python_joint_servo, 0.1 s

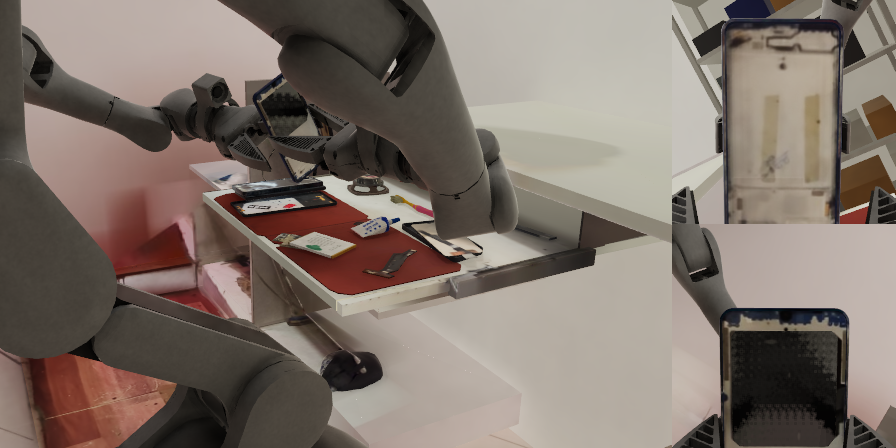R joints -31 -54 -97 -72 57 66 54, 408 0 187, -9 100 0, 88 8 46, 73. L joints 71 49 39 -74 -40 -52 -64, 422 39 154, 9 -100 0, -88 -8 -46, 103. Camera -140 -875 389, 55 77 -33, 82 -58 0
right.servo_j([-0.536, -0.944, -1.701, -1.250, 0.996, 1.157, 0.938])
right.gripper.move(0.073)
left.servo_j([1.237, 0.850, 0.680, -1.294, -0.691, -0.908, -1.112])
left.gripper.move(0.103)

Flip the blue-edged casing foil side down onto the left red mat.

right.servo_j([-0.539, -0.946, -1.687, -1.253, 0.992, 1.150, 0.941])
right.gripper.move(0.068)
left.servo_j([1.230, 0.848, 0.683, -1.298, -0.687, -0.905, -1.104])
